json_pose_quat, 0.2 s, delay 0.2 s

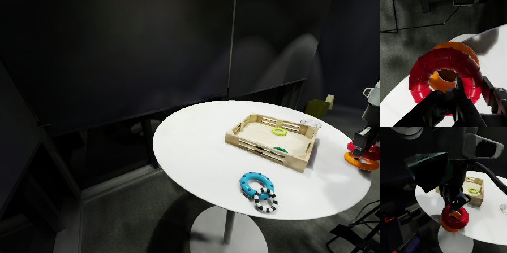R 360 -143 56, -1 0 -100, 16 99 -1, 29. Camera 279 552 403, 77 -42 -48, -49 -87 -4
{"arm": {"position": [0.360, -0.143, 0.056], "rotation": [0.003, -0.082, -0.997, 0.002], "gripper": 0.029}}

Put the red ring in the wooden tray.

{"arm": {"position": [0.419, -0.108, 0.089], "rotation": [-0.001, -0.021, -1.000, 0.000], "gripper": 0.000}}
